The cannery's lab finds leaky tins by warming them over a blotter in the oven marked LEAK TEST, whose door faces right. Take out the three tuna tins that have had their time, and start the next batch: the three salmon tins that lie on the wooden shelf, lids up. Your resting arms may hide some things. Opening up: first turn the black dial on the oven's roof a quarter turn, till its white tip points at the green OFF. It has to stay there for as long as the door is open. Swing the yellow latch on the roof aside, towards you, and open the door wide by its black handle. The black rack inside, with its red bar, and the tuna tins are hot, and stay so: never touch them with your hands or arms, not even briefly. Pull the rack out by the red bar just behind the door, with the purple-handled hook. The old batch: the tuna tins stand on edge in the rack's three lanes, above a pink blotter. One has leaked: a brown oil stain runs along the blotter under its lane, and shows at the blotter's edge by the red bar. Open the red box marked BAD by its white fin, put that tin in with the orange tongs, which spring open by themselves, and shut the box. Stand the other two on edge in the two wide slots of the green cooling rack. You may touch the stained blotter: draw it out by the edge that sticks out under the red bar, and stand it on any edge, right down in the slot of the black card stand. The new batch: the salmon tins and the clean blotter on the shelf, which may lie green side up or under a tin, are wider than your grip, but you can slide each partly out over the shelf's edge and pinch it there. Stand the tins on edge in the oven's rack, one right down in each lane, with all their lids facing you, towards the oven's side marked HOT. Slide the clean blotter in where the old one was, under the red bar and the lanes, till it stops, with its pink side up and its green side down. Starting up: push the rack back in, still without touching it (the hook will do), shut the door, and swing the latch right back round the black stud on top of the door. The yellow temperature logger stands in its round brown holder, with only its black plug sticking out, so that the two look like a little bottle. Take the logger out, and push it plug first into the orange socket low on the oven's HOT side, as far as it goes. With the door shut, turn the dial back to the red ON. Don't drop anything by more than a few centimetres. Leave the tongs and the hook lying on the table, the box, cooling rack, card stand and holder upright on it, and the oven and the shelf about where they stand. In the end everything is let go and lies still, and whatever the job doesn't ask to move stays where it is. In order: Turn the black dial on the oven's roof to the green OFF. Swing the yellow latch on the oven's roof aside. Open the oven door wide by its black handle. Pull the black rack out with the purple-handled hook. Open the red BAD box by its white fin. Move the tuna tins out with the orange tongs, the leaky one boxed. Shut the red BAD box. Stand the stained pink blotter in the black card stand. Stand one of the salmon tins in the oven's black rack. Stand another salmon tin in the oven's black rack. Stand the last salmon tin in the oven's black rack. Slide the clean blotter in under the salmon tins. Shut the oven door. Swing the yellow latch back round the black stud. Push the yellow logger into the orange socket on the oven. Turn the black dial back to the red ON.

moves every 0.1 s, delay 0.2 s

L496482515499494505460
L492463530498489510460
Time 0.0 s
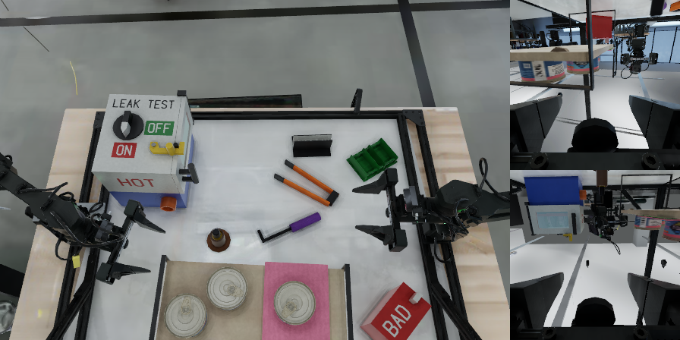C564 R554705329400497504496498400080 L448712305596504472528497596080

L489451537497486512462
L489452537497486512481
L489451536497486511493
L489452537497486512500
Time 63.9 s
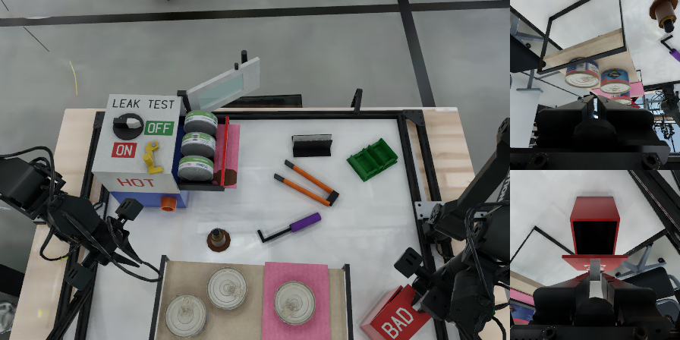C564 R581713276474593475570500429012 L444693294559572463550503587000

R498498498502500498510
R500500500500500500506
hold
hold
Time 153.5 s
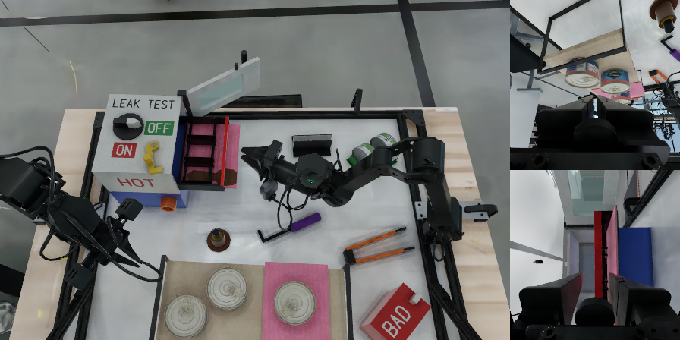C564 R491719370411499546499600500031 L444693294559572463550503587000

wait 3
R500506499
R499511499
R499512500
R500510500
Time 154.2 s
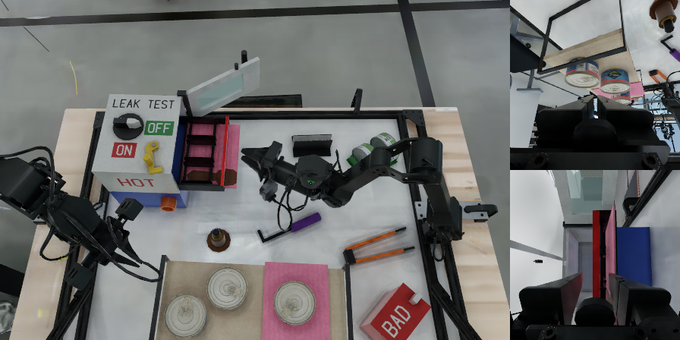C564 R491722370411499546499600500031 L444693294559572463550503587000

R500506500
R497504502
R495504503
R494504502
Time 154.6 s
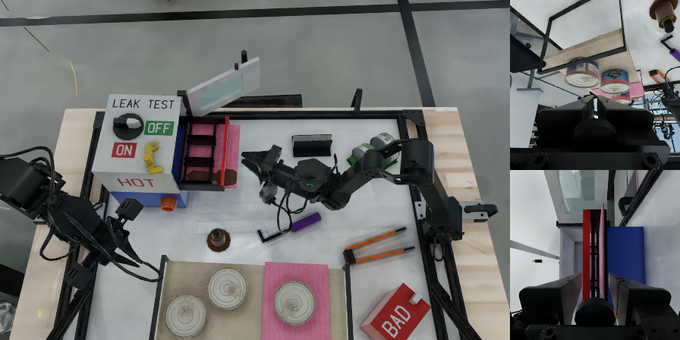C564 R491725370411499546499600500031 L444693294559572463550503587000

R494504502
R495504502
R495502502
R496501502
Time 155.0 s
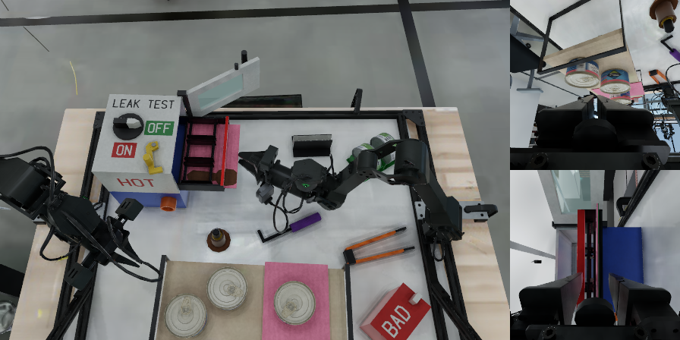C564 R489726371411499546499600500031 L444693294559572463550503587000

R496499502
R495500502
R495499503
R495499503
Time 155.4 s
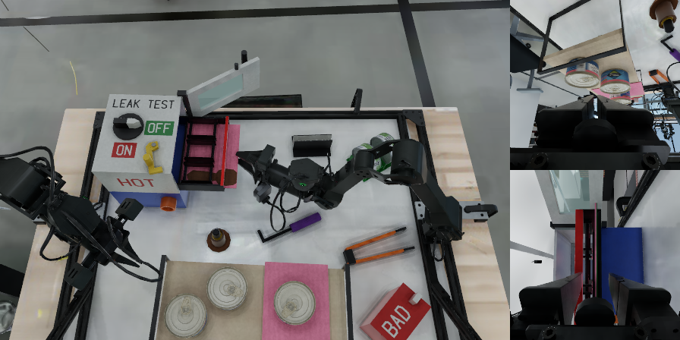C564 R487727372411499546499600500031 L444693294559572463550503587000

R495499502
R495499502
R495499502
R495499502
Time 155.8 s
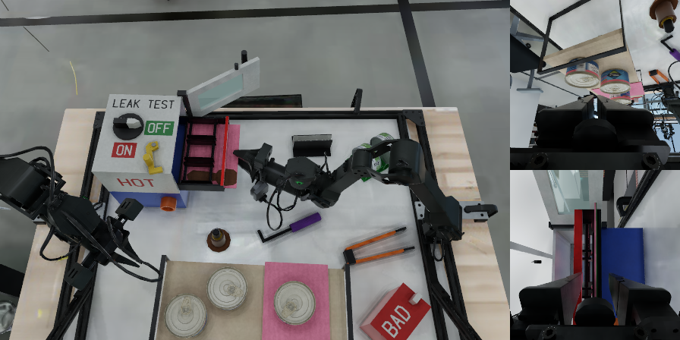C564 R485727373411499546499600500031 L444693294559572463550503587000

R496499502
R498499501500500500470
R500499501500500500470
R500500500500500500482
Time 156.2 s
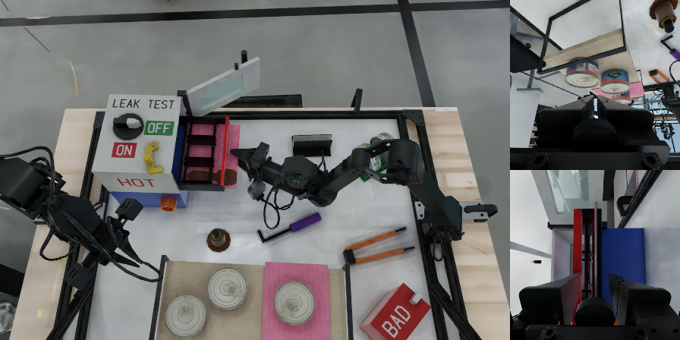C564 R484727373411500546499600500018 L444693294559572463550503587000

hold
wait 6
R506499500
R512499500500500499499
R515499499
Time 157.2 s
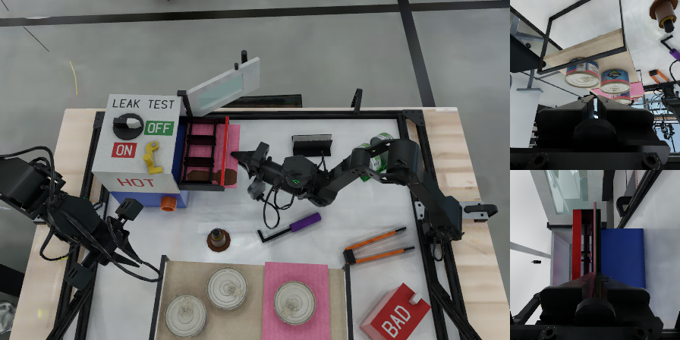C564 R485727373411500546500600500003 L444693294559572463550503587000

R511498499
R511499499500500499499
R513497499500500498499
R515497499
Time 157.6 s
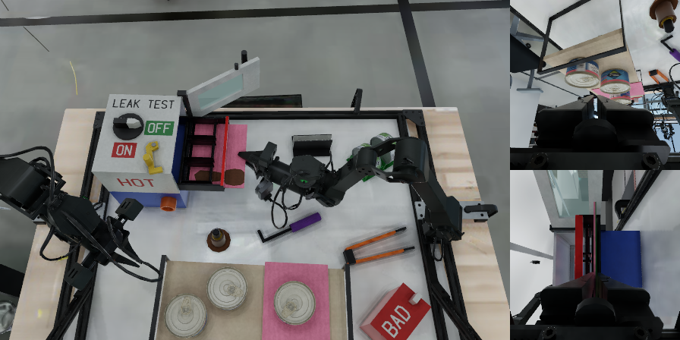C564 R490727373411501546501600500003 L444693294559572463550503587000

R511498499500499498499
R512498500500500497499
R513496499500500497499
R515497499500500497499
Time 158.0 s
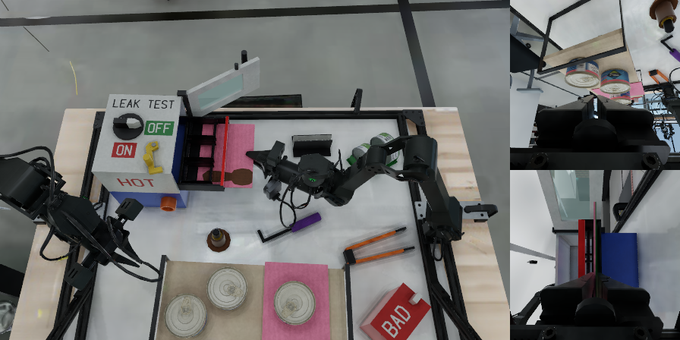C564 R495726373411504545504600499003 L444693294559572463550503587000

R511497500
R511497500500500497499
R512495499500500496499
R514496499500500496499
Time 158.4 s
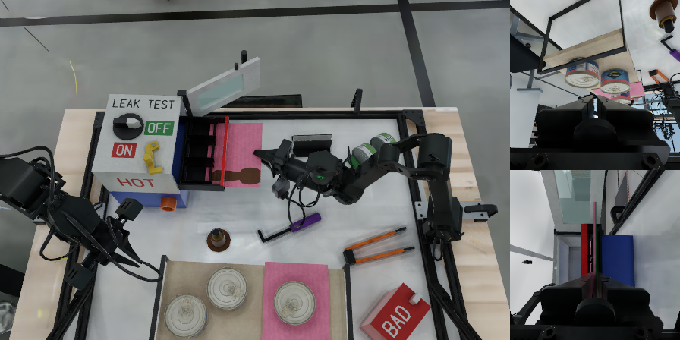C564 R500724373411507546507600499003 L444693294559572463550503587000

R512496500500500497499
R512496499500500497499
R513496499500500496499
R514495500500500496499
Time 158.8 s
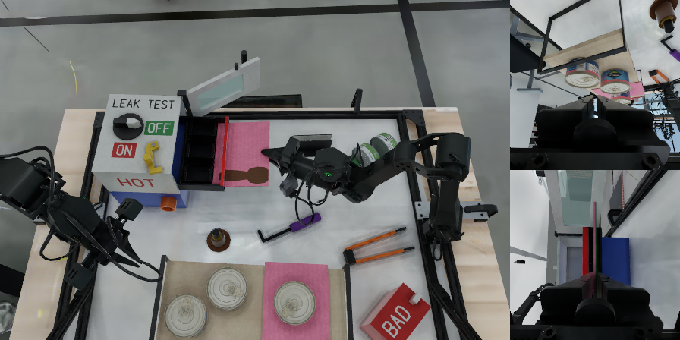C564 R505722373412511546512599499003 L444693294559572463550503587000

R511495500
R511496500499500497499
R512495501498500497499
R513494501498500497499
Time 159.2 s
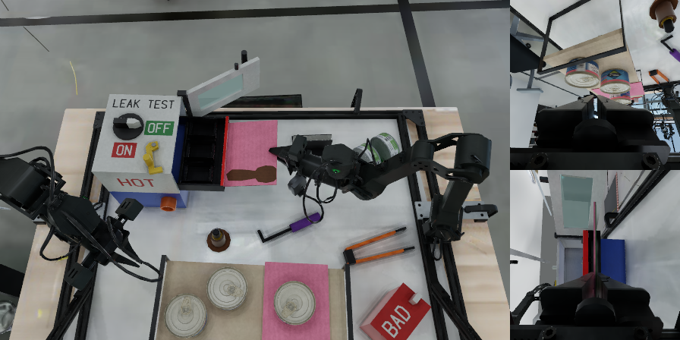C564 R510720373412515546516599499003 L444693294559572463550503587000

R511495501
R518489507494500497499
R526483512489499496499
R534477518484500496499
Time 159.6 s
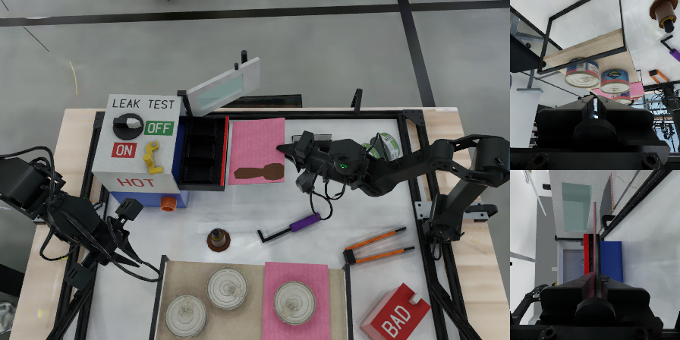C564 R515717374413519545519598495003 L444693294559572463550503587000

R536473519482500496499
R537471521480500496499
R537472520480499496499
R538472520481499497499
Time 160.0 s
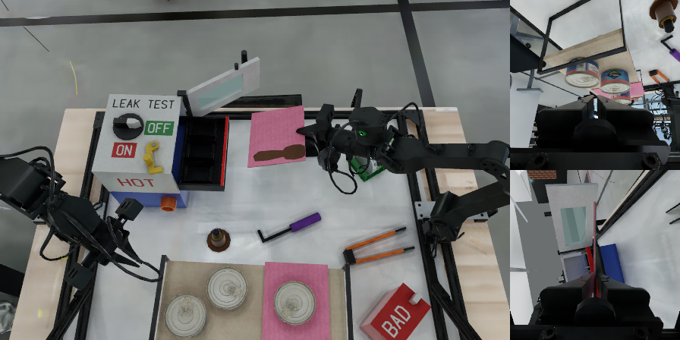C564 R529708382415537538526592470003 L444693294559572463550503587000

R538472520481500497499
R522482512489500498499
R507493503496500499499
hold
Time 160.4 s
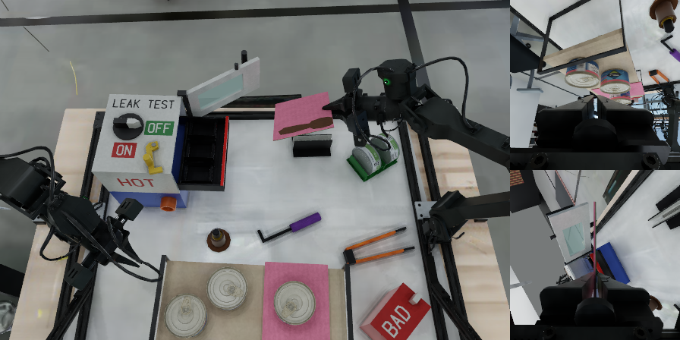C564 R543697389417547528529581449003 L444693294559572463550503587000

hold
hold
R501504501496500501499
R504515505486502502499
R508528508473504504499
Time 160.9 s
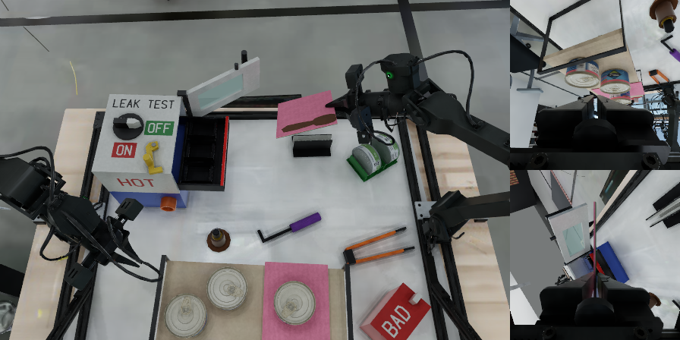C564 R542698389417548528529580448003 L444693294559572463550503587000

R513537511461507506499
R517538510455509508499
R520535509453510510499
R521528507456509510499
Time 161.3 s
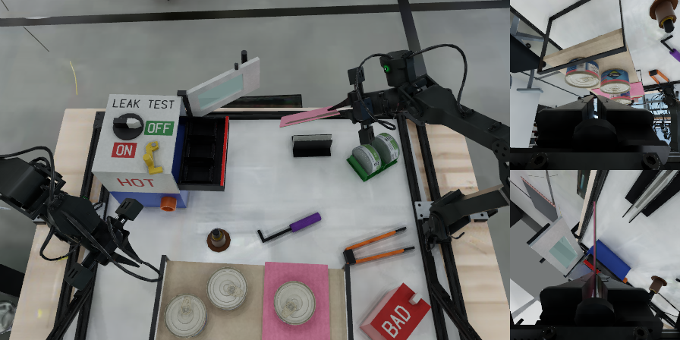C564 R547711394415551512517548414003 L444693294559572463550503587000

R518520505464508509499
R511510503477506506499
R505504501490503503499
hold
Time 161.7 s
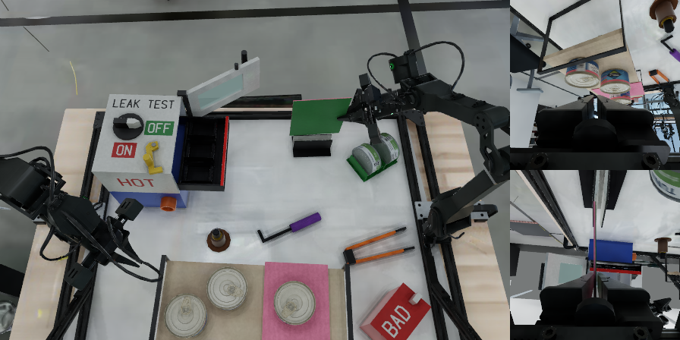C564 R554719396410543499501501400003 L444693294559572463550503587000

hold
hold
hold
hold
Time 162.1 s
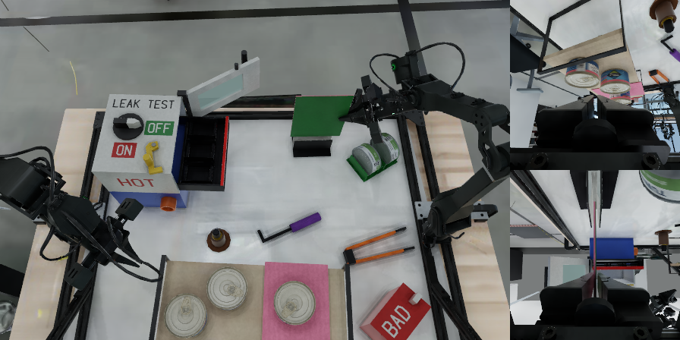C564 R555719396409542499501499400003 L444693294559572463550503587000

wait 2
R499501500
R499504501
R499505500
R499505500
R499505500
R499505500500499500499
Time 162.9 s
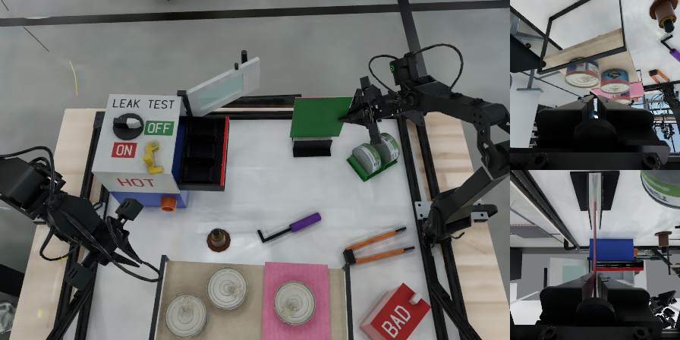C564 R554721396409542499501499400003 L444693294559572463550503587000

R498504500
R499505501
R499505501
R499504500
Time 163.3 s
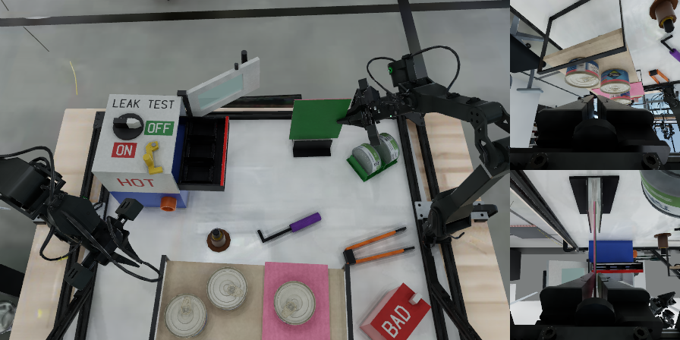C564 R554723397409542498502499400003 L444693294559572463550503587000

R500504500
R500505500
R500505500
R500505500
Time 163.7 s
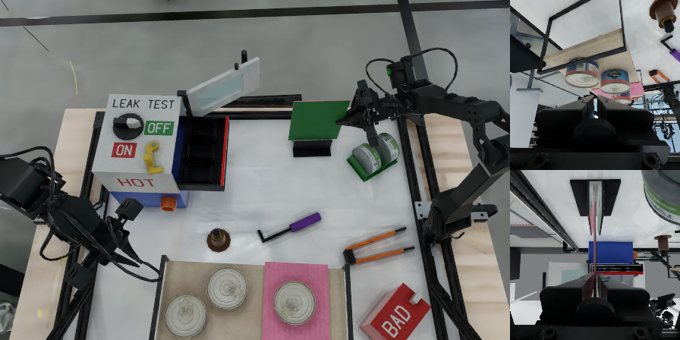C564 R554725397409542498502499400003 L444693294559572463550503587000

R500505500
R500505500
R500505500
R500505500
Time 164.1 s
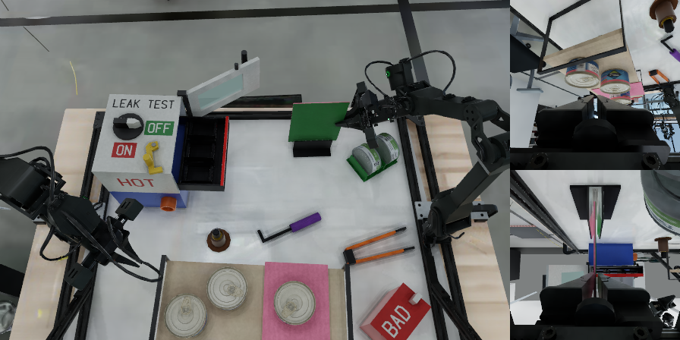C564 R554727397409542498502499400003 L444693294559572463550503587000

R500505500
R500505500
R500505500
R500506500
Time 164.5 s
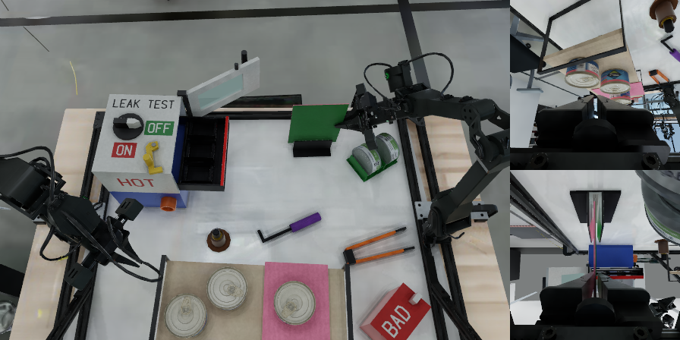C564 R554729397409542498502500400003 L444693294559572463550503587000

R500506500
R500505500
R500505500
R500505500
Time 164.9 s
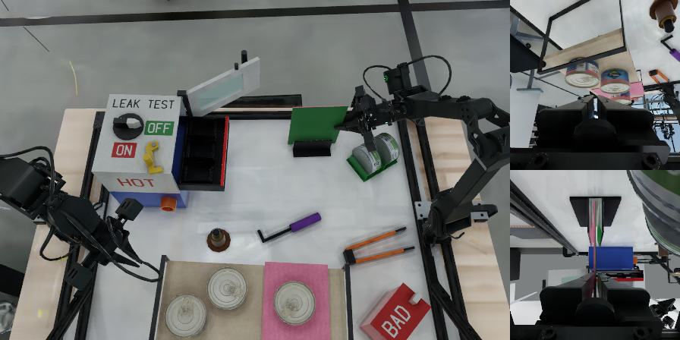C564 R554731397409542498502500400003 L444693294559572463550503587000

R500505500
R500505500
R500505500
R500505500
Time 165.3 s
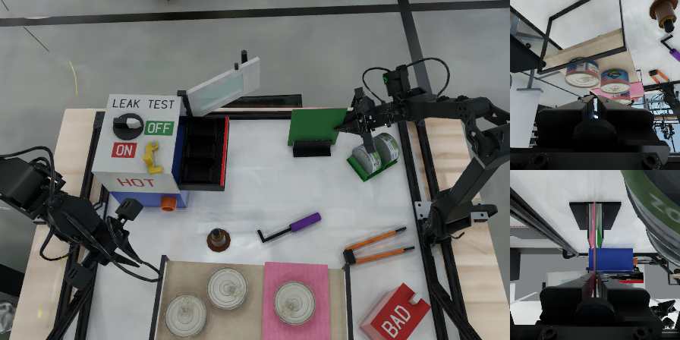C564 R554733397409542498502500400003 L444693294559572463550503587000

R500503500
R500500500
hold
hold
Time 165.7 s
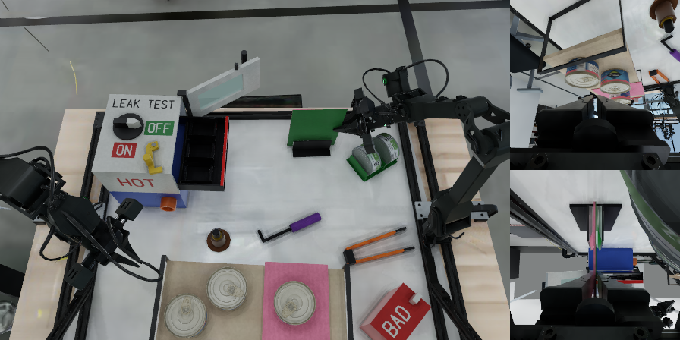C564 R554733397409541498503500400003 L444693294559572463550503587000

hold
hold
R500500500501500500529
R500500500501500500529
R500501500500500500521
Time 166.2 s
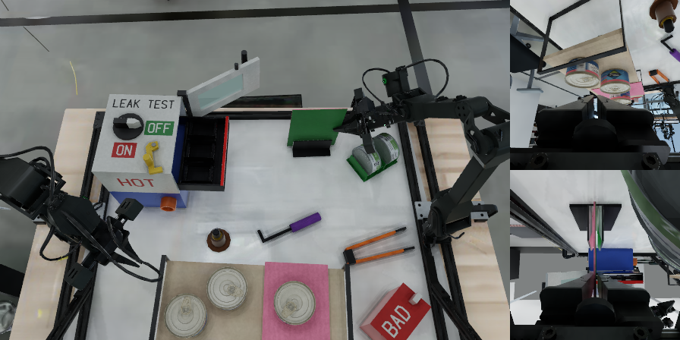C564 R554733397409542498502500400009 L444693294559572463550503587000

hold
hold
hold
hold
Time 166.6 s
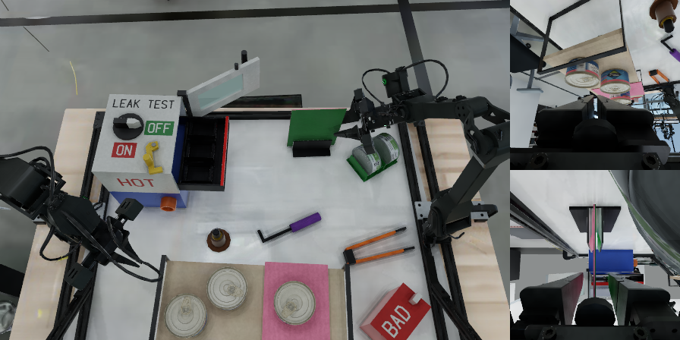C564 R554734397409542498502500400030 L444693294559572463550503587000

R514484500
R528470500
R521477500
R506493499
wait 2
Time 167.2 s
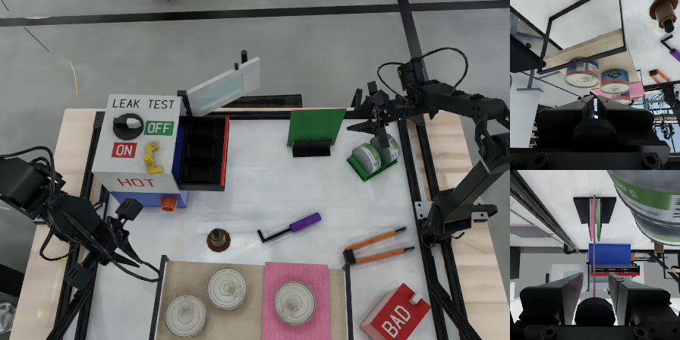C564 R560726397409541498502500400030 L444693294559572463550503587000

hold
hold
L506485490501493503500
L512470481501486506500
L514462476502482507500
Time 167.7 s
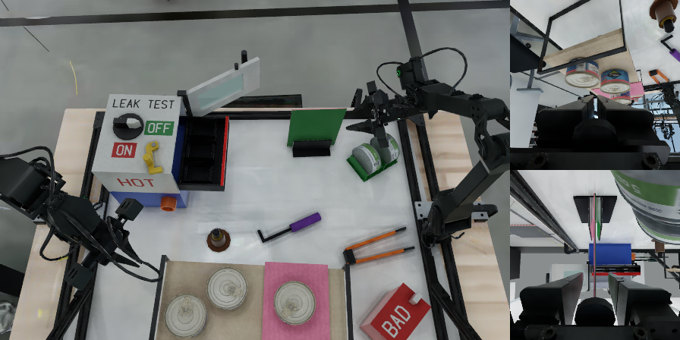C564 R560726397409541498502500400030 L444691292559572464549503587000

L515463478502482507500
L514463476502483507500
L514463477502483507500
L508478486501490504500
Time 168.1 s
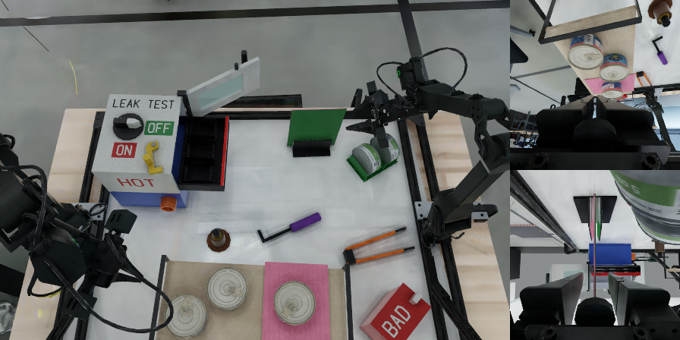C564 R560726397409541498502500400030 L451677282558579482525503597000

L503493496500496502500
hold
hold
hold
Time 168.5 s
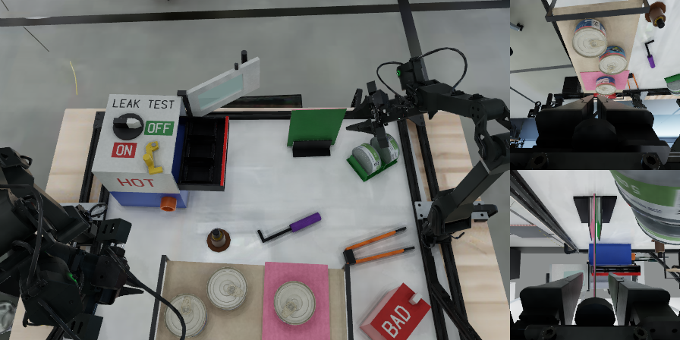C564 R560726397409541498502500400030 L453671279557582489516503599000

hold
L503502499501499500500
L513509496502495500500
L526518492504489501500
L538528489505483501500
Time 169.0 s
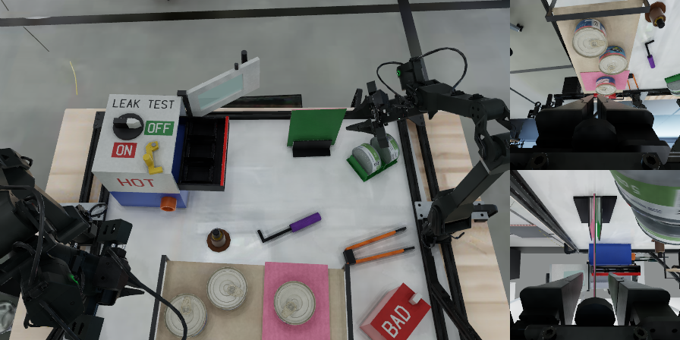C564 R560726397409541498502500400030 L455673278556582491514501599000

L545537489507480501500
L549544491508478500500
L550548493508478499500
L546551495508479498500
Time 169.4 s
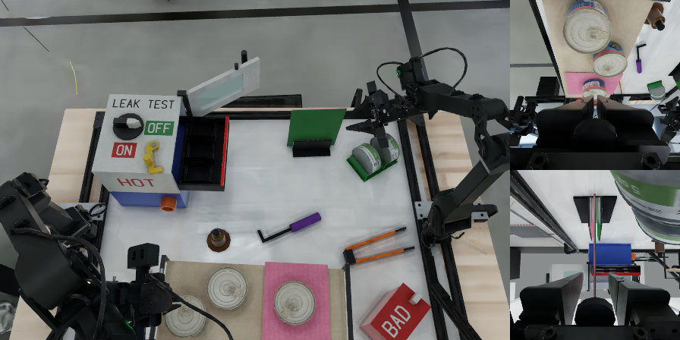C564 R560726397409541498502500400030 L472687274555582514488492599000

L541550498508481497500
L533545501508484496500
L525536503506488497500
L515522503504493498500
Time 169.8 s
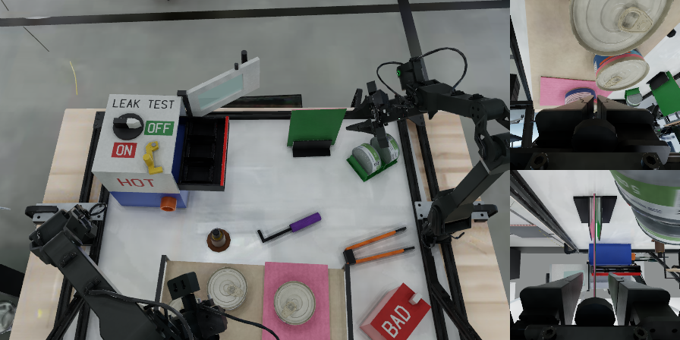C564 R560726397409541498502500400030 L488708273551577538462481591000

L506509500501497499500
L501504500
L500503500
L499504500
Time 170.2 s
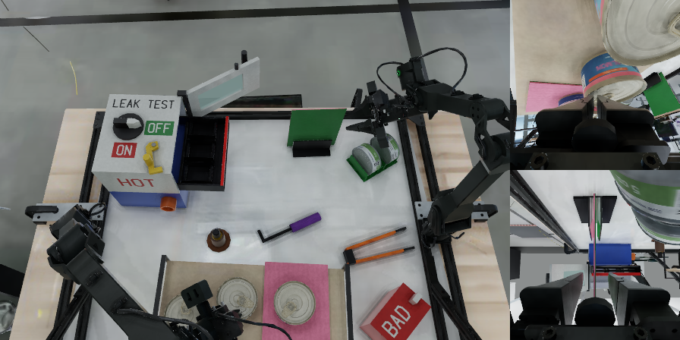C564 R560726397409541498502500400030 L492712274552574543456480587000

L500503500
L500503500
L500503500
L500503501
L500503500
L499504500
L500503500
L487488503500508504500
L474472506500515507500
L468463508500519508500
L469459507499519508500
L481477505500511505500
